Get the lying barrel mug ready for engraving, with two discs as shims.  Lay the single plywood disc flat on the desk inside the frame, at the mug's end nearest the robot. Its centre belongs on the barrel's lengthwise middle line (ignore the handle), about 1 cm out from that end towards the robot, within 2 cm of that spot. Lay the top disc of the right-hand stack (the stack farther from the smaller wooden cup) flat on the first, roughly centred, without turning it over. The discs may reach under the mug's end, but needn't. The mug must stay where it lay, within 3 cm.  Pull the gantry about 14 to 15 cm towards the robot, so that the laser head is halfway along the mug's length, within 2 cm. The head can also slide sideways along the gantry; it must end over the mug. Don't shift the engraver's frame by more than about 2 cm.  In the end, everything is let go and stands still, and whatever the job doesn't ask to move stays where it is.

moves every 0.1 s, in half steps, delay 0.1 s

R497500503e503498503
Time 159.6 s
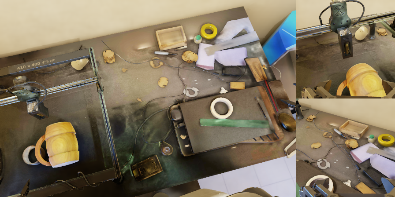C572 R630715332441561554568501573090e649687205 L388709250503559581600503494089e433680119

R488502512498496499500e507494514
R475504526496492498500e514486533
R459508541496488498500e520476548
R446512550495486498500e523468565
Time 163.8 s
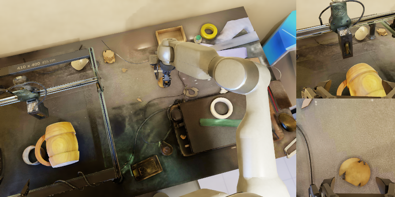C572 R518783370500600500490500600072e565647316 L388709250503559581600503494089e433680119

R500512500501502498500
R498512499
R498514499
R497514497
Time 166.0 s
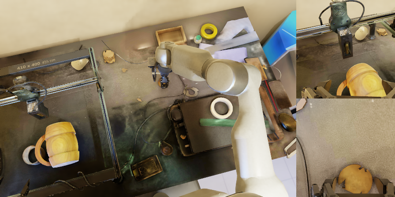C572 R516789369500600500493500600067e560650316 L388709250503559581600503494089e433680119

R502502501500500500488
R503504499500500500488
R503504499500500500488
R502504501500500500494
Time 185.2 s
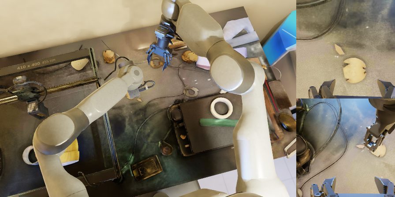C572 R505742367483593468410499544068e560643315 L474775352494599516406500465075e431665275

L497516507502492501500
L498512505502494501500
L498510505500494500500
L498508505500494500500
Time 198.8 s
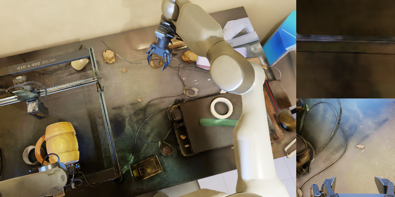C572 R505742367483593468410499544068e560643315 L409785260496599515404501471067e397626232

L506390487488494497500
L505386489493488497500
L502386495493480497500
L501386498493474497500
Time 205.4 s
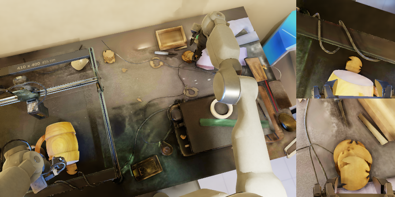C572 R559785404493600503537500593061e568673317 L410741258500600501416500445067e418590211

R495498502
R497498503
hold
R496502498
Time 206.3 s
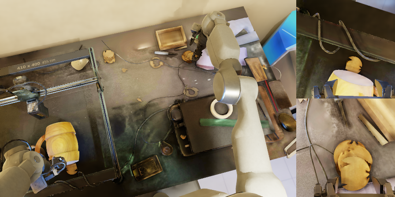C572 R559785404492600503537500593058e568673317 L410741258500600501416500445067e418590211

R498502499500500500488e502490501
R495498496499500502488
R498498504502500501488
R499500497500500500489
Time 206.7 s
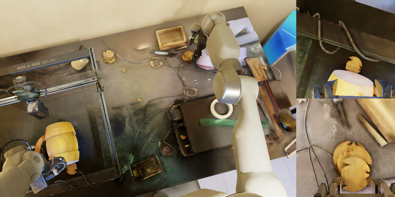C572 R558785404492600503537500593047e568673317 L410741258500600501416500445067e418590211

R497498501500500500494
R497498501500500500494
R499498502500500500494
R500500500500500500504
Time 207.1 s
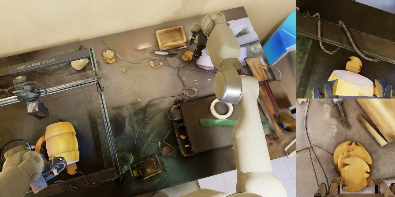C572 R558785404492600504537500593047e569671317 L410741258500600501416500445067e418590211

R500462500
R498424499
R487388501
R476378494
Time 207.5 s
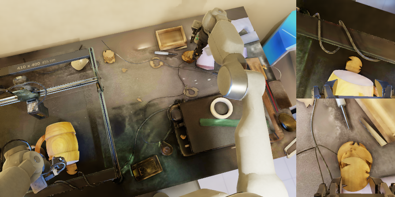C572 R558777403492600503537500593047e569662317 L410741258500600501416500445067e418590211

R479424493
R493468501
hold
hold
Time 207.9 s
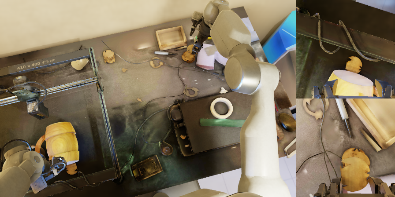C572 R555764403492600504537499593047e570648316 L410741258500600501416500445067e418590211

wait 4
R492506494498498499500e497504501
R473520481496490498500e491508500
R441536465495482498500e484514502
R411552444491474496500e475518502
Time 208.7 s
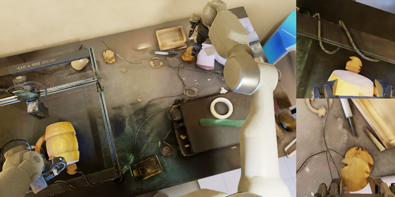C572 R553766401494600502533500594047e569649317 L410741258500600501416500445067e418590211

R382562427490466498500e466524502
R363564416489460500500e462526501
R349560407491454500500e461530500
R337554404494452504500e459532499
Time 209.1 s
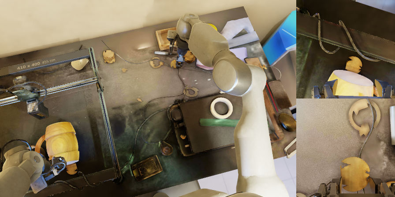C572 R532778387499600495509505599047e563654317 L410741258500600501416500445067e418590211

R329546398497450507500e460532497
R332534402499452508500e460532495
R336520406500454509500e463532494
R351510417504460511500e468528494
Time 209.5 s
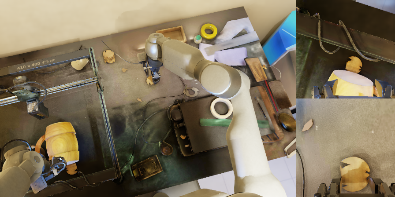C572 R501786369499600494474505596047e556660316 L410741258500600501416500445067e418590211

R371502426503468512500e474522495
R403496443502476510500e480518495
R439496466501486507500e486512496
R472498485500494504500e494506499
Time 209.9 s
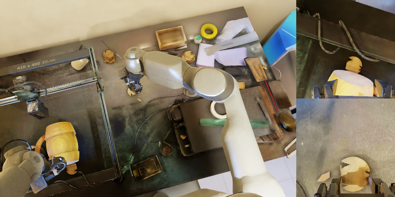C572 R479786357493600496454500589047e551664316 L410741258500600501416500445067e418590211

R493500497
hold
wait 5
R498506499
R500510500
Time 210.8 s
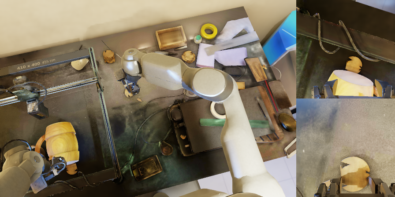C572 R476786356492600496453500588047e551664315 L410741258500600501416500445067e418590211

R500512500
R499510502
R497506501
hold
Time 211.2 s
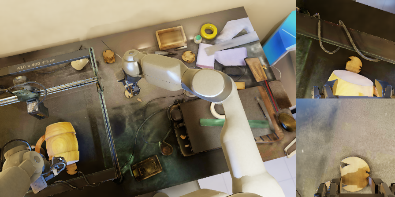C572 R476788355492600496453500588047e551666315 L410741258500600501416500445067e418590211

hold
hold
hold
R500500500500500500514
R500500500500500500512
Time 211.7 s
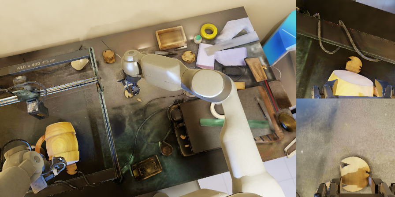C572 R476788355492600496453500588048e550666315 L410741258500600501416500445067e418590211

R500500500500500500508
hold
hold
hold
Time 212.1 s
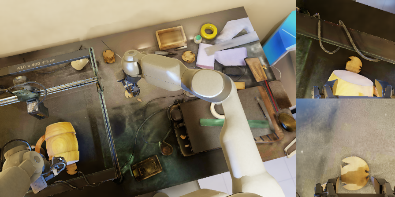C572 R476788355492600496453500588058e551665315 L410741258500600501416500445067e418590211

hold
R502456501
R502410501
R528392519497500507500
R559398535493502515500
R583408544492504518500
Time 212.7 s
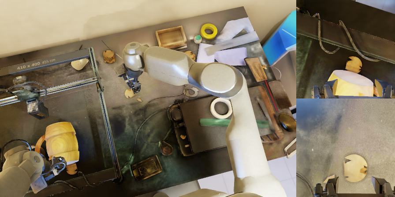C572 R477775355491599494451500587058e555657316 L410741258500600501416500445067e418590211

R582408542491504520500
R580408541492504518500
R580408541492504518500
R579408540491504520500
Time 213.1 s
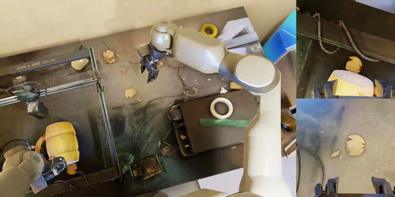C572 R493758362478597488452500588058e576649316 L410741258500600501416500445067e418590211

R579408543491504520500
R550444531497504512500
R519478517
R498496499
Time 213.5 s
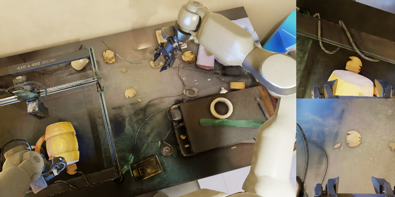C572 R507742369467593483453499588058e589646314 L410741258500600501416500445067e418590211

hold
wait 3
L497500507e499502502
L490496526500502504500e499504513
L484494554501504512500e500506529
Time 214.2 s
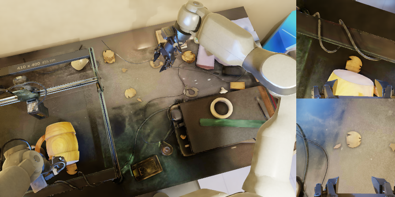C572 R507742369467593483453499588058e589646314 L409741259499600501416500446067e418591213

L484490583502506514500e504510546
L493488607504508515500e504516559
L508486629504508515500e504524570
L532486642505508513500e505532577
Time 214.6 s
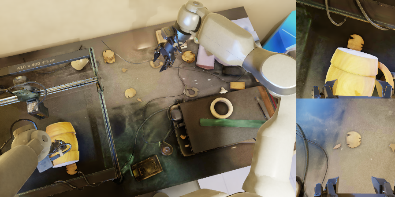C572 R507742369467593483453499588058e589646314 L407739277489599502415491449067e419593222

L558488649507508510500e507538582
L584490648506508505500e508544585
L608490639504506500500e509552583
L628490624502504495500e510556579
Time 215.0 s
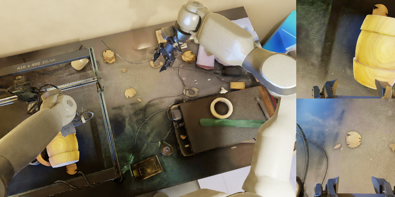C572 R507742369467593483453499588058e589646314 L420736305483598505413487453067e420601239

L640490607502502490500e511558573
L643490587500500485500e511558567
L637490566497500481500e511556558
L621488548497500483500e509552548
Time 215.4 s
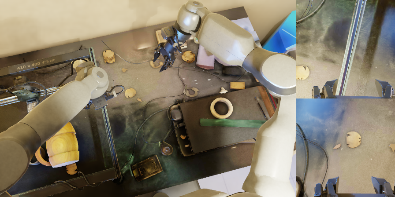C572 R507742369467593483453499588058e589646314 L448735324490599504412493453067e422613253

L602488533496498485500e509546539
L578490522497498488500e507534527
L544492514499498493500e504520515
L517496506e502508505
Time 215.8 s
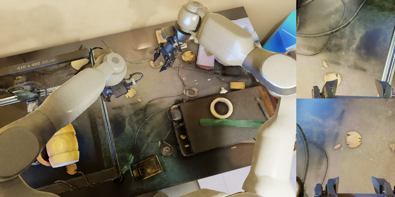C572 R507742369467593483453499588058e589646314 L467732330499600501412500453067e424621260

hold
hold
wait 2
L501506507500502500500e499510506
L507524527504504502500e501532518
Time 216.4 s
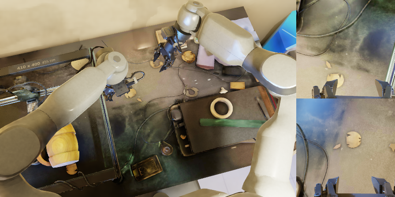C572 R507742369467593483453499588058e589646314 L468732331500600502412501453067e424623262

L514546550507508503500e504564535
L523568565510508502500e506592545
L527586576513506501500e510616546
L525602575512502503500e516634542
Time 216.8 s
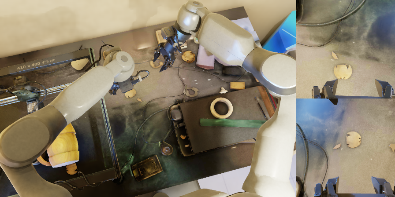C572 R507742369467593483453499588058e589646314 L471743342497600508409501458067e426637268

L523612565510498502500e522644534
L516618551508494501500e524644520
L504616535504492500500e525634507
L496608518502490501500e525614498
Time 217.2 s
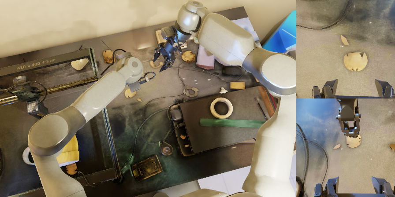C572 R507742369467593483453499588058e589646314 L474765355494599516410502457067e430664274

L492586507501490503500e520588494
L496554500e513554495
L498520499e505520498
hold
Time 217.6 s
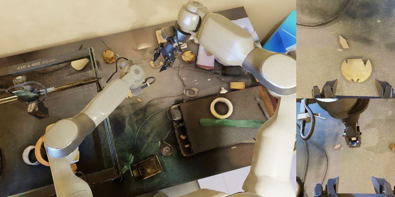C572 R507742369467593483453499588058e589646314 L473781356492598516412501453067e433680274

hold
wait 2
L500502500
L501506498
L502510496500498500500
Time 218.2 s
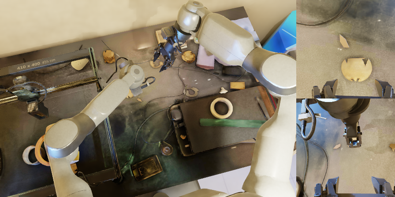C572 R507742369467593483453499588058e589646314 L473781357492598517412501453067e433680274

L501512494e507484508
L501512494e507478508
L497508497
L502510496499498502500
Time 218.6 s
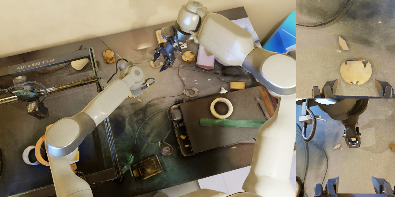C572 R507742369467593483453499588058e589646314 L473783356492598517412501452067e434679274

L502512495
L503512493
L499512493e505488504
L499512493500498500500e504484506
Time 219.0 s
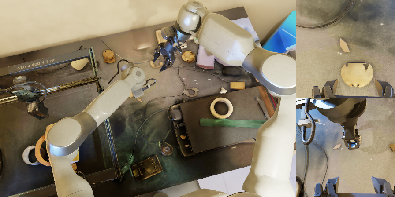C572 R507742369467593483453499588058e589646314 L474784355492598516413501451067e435679275

L497510497
L502510495
L505508494
L502508495
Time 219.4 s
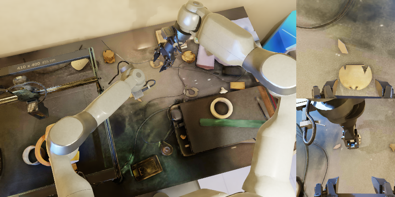C572 R507742369467593483453499588058e589646314 L474786355491598517413501450067e435677275

L502508496
L502508496e508490506
L502506496e508488506
L500500500
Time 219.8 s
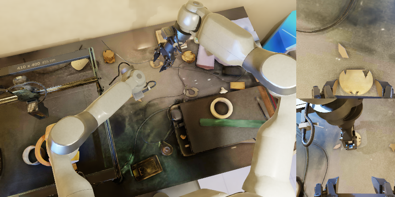C572 R507742369467593483453499588058e589646314 L474787354492598516413501450067e436677275

L500500500
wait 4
L502502496
L502502495
L502502495
L502502496
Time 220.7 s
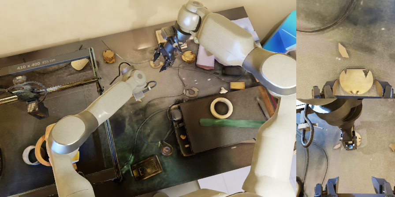C572 R507742369467593483453499588058e589646314 L475787354491598516413501450067e436676276

L499504497
L499504497
L501504498
L501506498
L500506500
L499508497e505492504
L500500500
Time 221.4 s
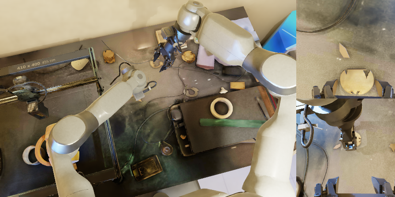C572 R507742369467593483453499588058e589646314 L475787354492598517413501450067e436676276

L500500500
hold
hold
hold
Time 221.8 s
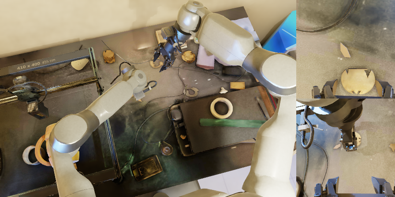C572 R507742369467593483453499588058e589646314 L475787354492598517413501450067e437675276

hold
L499502497500500500494
L499502497501500498494
L500500500500500500488
L498502499500500500488
L501502498500500500488
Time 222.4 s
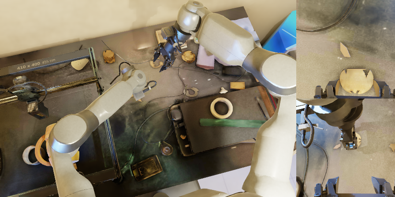C572 R507742369467593483453499588058e589646314 L475787355492598517413501450059e437675276

L499502497500500500488
L499502497500500500494
L499502497500500500494
L499502497500500500494
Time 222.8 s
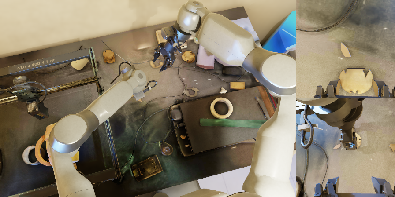C572 R507742369467593483453499588058e589646314 L475787355492598517413501450057e437675276

L499502497500500500504
L497460492
L495418487
L496398480497500497500
L498404466494500495500
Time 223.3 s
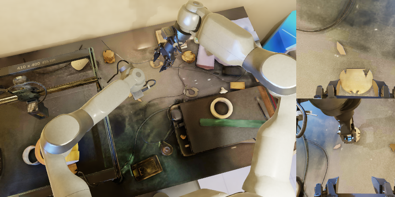C572 R507742369467593483453499588058e589646314 L473777352492598516414501450057e432669275

L492412459494502495500
L493412457494502495500
L493410457494502495500
L494410460494502495500
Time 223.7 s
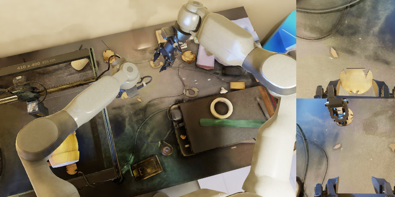C572 R507742369467593483453499588058e589646314 L471760343495599510414501449057e422658270

L492410459494500495500
L492410459494500495500
L490410460494502495500
L490410460494502495500e482426468
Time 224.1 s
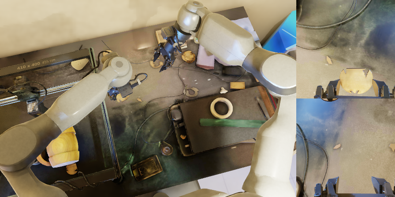C572 R507742369467593483453499588058e589646314 L469742334499600504414501449057e416648265

L495446478e495442482
L496480498
L500504496
hold
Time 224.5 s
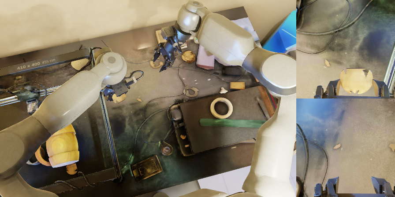C572 R507742369467593483453499588058e589646314 L467732330500600502414501449057e413640261

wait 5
L497502501e500498500
L487506501503502503500e500488496
L469510501505504509500e498474490
L451512497508506512500e497462483
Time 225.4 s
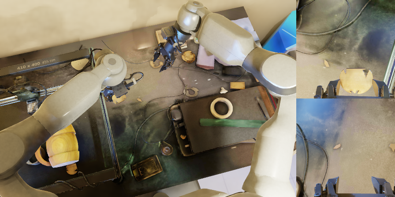C572 R507742369467593483453499588058e589646314 L466734330499600503413500450057e413638260

L433516492510508516500e496452476
L418518483510510518500e494442469
L407520473508512517500e497436463
L395520461505512518500e497432457
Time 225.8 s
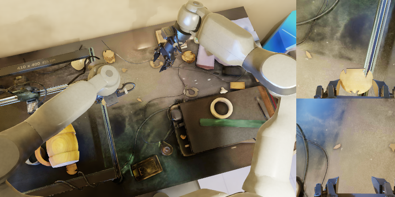C572 R507742369467593483453499588058e589646314 L452737329489599510410495456057e413628255

L385520444502510516500e498432451
L384518426499508513500e500430443
L384514408496506509500e500430436
L391512391494506504500e502434433
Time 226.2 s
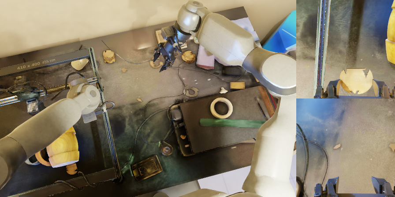C572 R507742369467593483453499588058e589646314 L430741317481597513408487463057e413614245

L401512378493502501500e504438429
L418510366491498496500e505446430
L437508362491496491500e505450430
L454506363490494489500e506458433
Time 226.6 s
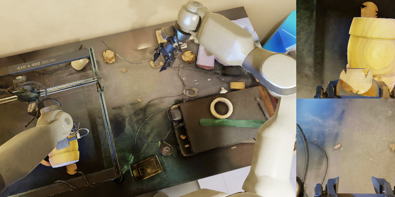C572 R507742369467593483453499588058e589646314 L412744292484598509407488465057e413602231

L475506370491494487500e507466437
L491504384493492486500e507472442
L504502399494492484500e506476448
L510500419496494485500e505482456
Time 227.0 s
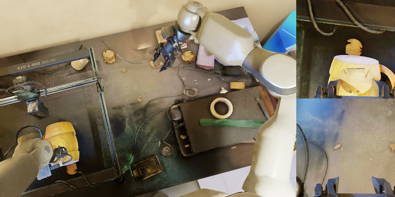C572 R507742369467593483453499588058e589646314 L408745268494600503408495461057e415595219

L509500441498494490500e503488469
L507500466498496495500e502494481
L503500488e501498494
hold
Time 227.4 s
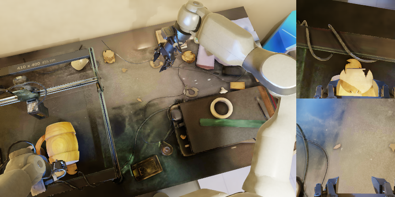C572 R507742369467593483453499588058e589646314 L409745257500600501409500458057e415593213

hold
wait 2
L501530498
L502560496
L505574489
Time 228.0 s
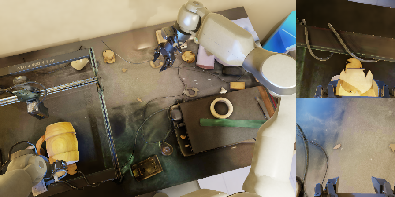C572 R507742369467593483453499588058e589646314 L410749257500600501409501459057e413595215

L502548496
L501548498502508501500
L498562505504516502500
L502574496500516500500
